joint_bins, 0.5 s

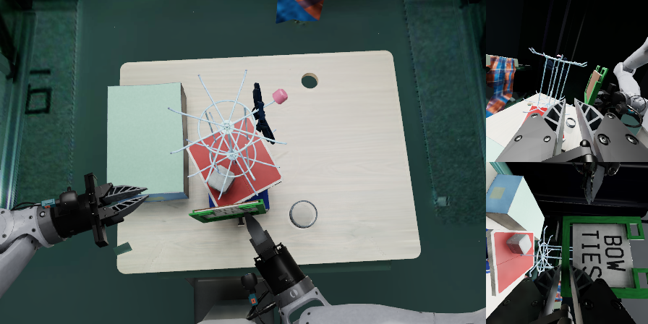R joints -83 -30 -2 -123 -50 54 -41, 242 -51 334, 89 46 -5, 0 9 100, 12. L joints 113 -20 -72 -103 -67 -20 -55, 284 139 377, 28 -96 -3, -92 -28 28, 14. Camera 149 -38 1163, 23 -1 -97, -5 -100 0

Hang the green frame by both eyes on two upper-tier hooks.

111 130 148 88 149 136 155 0 122 125 128 122 130 132 130 44
